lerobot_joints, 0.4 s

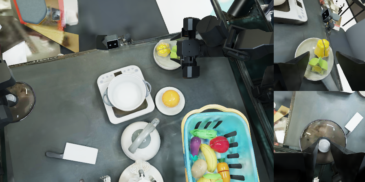R joints 36 69 69 -80 7 33, -139 -299 188, -4 22 -98, 97 22 1, 23. L joints -26 73 28 3 2 -36, -215 201 72, -49 -55 -67, -86 22 45, 59. Camera 119 -29 781, -30 9 -95, 27 96 1
{"right_j1.pos": 36.0, "right_j2.pos": 68.9, "right_j3.pos": 69.4, "right_j4.pos": -80.1, "right_j5.pos": 7.3, "right_j6.pos": 32.7, "right_grip.pos": 27, "left_j1.pos": -26.0, "left_j2.pos": 73.3, "left_j3.pos": 27.8, "left_j4.pos": 3.5, "left_j5.pos": 2.5, "left_j6.pos": -35.5, "left_grip.pos": 68}

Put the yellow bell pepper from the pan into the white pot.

{"right_j1.pos": 36.0, "right_j2.pos": 68.9, "right_j3.pos": 69.4, "right_j4.pos": -80.1, "right_j5.pos": 7.3, "right_j6.pos": 32.7, "right_grip.pos": 19, "left_j1.pos": -26.2, "left_j2.pos": 78.4, "left_j3.pos": 28.5, "left_j4.pos": 7.8, "left_j5.pos": 2.4, "left_j6.pos": -35.5, "left_grip.pos": 68}
